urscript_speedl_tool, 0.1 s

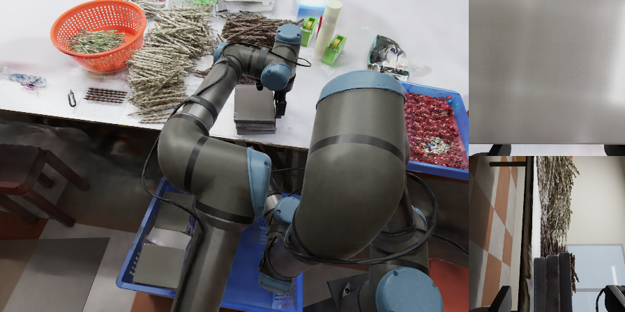R 48 811 506, -36 -1 93, 0 -100 -1, 87. L 159 814 710, 0 100 0, 1 0 100, 88. Camera 844, 0 85 52, 100 0 0

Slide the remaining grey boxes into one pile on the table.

speedl(in_tool([0.000, 0.000, 0.000, 0.00, 0.00, 0.00]), a=5) # right
rq_move(0) # right
speedl(in_tool([-0.001, 0.009, 0.000, 0.00, 0.01, -0.13]), a=5) # left
rq_move(0) # left
